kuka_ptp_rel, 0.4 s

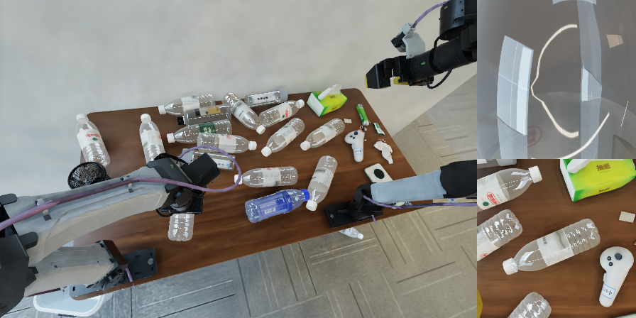R joints -13 77 98 -83 -7 -11, 276 -408 322, 48 1 -88, 0 -100 -1, 94. L joints -61 80 45 -50 -6 -48, 125 172 61, 13 -2 -99, -23 -97 -1, 53. Camera -69 145 687, 43 -23 -87, -24 -96 13

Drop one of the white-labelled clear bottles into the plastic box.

L: PTP_REL {A1 10.14, A2 -9.06, A3 0.07, A4 -9.03, A5 2.05, A6 11.61}
L: GRIP(46.7)
